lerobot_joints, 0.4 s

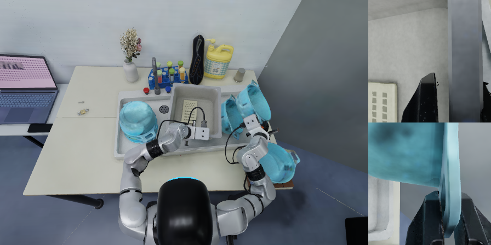R joints -35 -58 3 -24 -33 82 42, 350 -363 232, 79 -51 -34, -4 -59 81, 5. L joints -84 21 -53 7 -8 51 -52, 347 -90 146, 31 -57 -76, -89 11 -44, 15. Camera -21 27 868, 51 -7 -86, -4 -100 5
{"right_j1.pos": -35.0, "right_j2.pos": -57.7, "right_j3.pos": 2.9, "right_j4.pos": -24.1, "right_j5.pos": -33.1, "right_j6.pos": 81.8, "right_j7.pos": 42.5, "right_grip.pos": 6, "left_j1.pos": -84.1, "left_j2.pos": 21.2, "left_j3.pos": -53.4, "left_j4.pos": 6.7, "left_j5.pos": -7.6, "left_j6.pos": 51.1, "left_j7.pos": -52.3, "left_grip.pos": 19}

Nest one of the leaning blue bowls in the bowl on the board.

{"right_j1.pos": -35.1, "right_j2.pos": -58.4, "right_j3.pos": 1.7, "right_j4.pos": -23.8, "right_j5.pos": -33.9, "right_j6.pos": 81.1, "right_j7.pos": 42.1, "right_grip.pos": 0, "left_j1.pos": -84.1, "left_j2.pos": 21.2, "left_j3.pos": -53.4, "left_j4.pos": 6.6, "left_j5.pos": -7.6, "left_j6.pos": 51.1, "left_j7.pos": -52.3, "left_grip.pos": 0}
